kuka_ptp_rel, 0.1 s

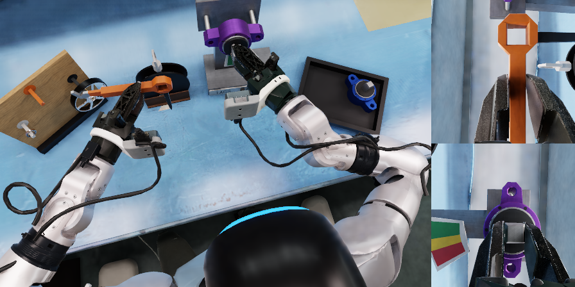R joints -48 -59 43 -41 -28 47 20, 366 -64 254, 90 42 -9, 10 0 100, 16. L joints -28 83 -25 -32 5 7 1, 334 117 252, 82 -57 -8, -11 -1 -99, 14. Camera 80 40 720, 27 -6 -96, -23 -97 0

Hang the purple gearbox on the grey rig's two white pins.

R: PTP_REL {A1 -0.07, A2 0.18, A3 -0.07, A4 0.69, A5 0.11, A6 -0.56, A7 -0.20}
R: GRIP(0.0)
L: GRIP(0.0)
